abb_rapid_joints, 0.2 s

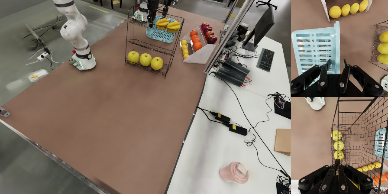R joints 19 -5 11 -108 2 104 -156, 459 -241 392, 1 2 -100, -12 99 2, 5. L joints -7 -19 -25 -148 -28 136 -19, 367 269 229, 2 -23 -97, 12 -96 23, 52. Camera 862 -1146 877, -22 53 -82, 88 47 7
T_ROB_R: MoveAbsJ [18.8,-5.3,11.4,-107.6,2.1,103.7,-156.0], vmax, fine, tool0;
T_ROB_R: g_MoveTo 5.1;
T_ROB_L: MoveAbsJ [-7.2,-18.9,-25.2,-148.4,-27.8,136.3,-18.9], vmax, fine, tool0;
T_ROB_L: g_MoveTo 52.3;

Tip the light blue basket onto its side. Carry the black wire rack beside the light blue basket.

T_ROB_R: MoveAbsJ [18.9,-5.3,11.5,-108.4,2.1,104.3,-155.9], vmax, fine, tool0;
T_ROB_R: g_MoveTo 35.0;
T_ROB_L: MoveAbsJ [-7.7,-19.1,-25.2,-149.3,-28.7,137.3,-18.4], vmax, fine, tool0;
T_ROB_L: g_MoveTo 12.1;
